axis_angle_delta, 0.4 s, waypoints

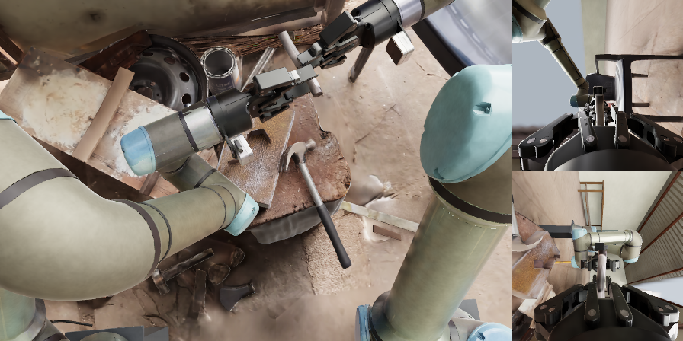R 508 -103 264, -45 89 0, 0 0 100, 22. L 472 -101 264, 34 -94 0, 0 0 -100, 48. Camera 150 -12 911, 26 1 -97, -8 -100 -3

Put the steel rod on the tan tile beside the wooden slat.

right position: 0.0 0.0 0.0; gripper: 0.0
left position: 0.0 0.0 -0.1; rotation: 0.64 0.74 -0.19 0.1; gripper: 0.0
